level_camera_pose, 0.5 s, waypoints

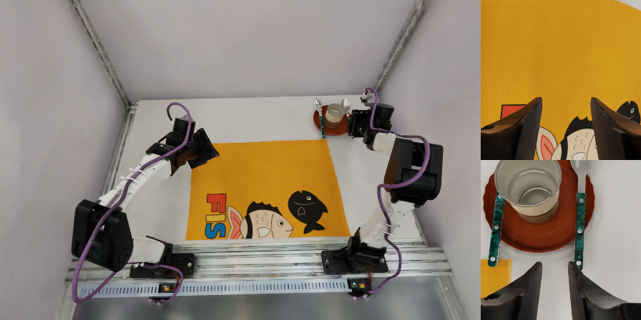R 433 808 690, -3 49 87, 100 1 3, 27. L -114 749 510, 28 72 64, 85 -50 19, 49. Camera 916, -1 83 55, 100 1 0
R608702422497549587600501503027 L471687377528572564585450519049

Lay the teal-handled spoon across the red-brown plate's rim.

R607694419497532595600500503028 L471687377528572563585450519050
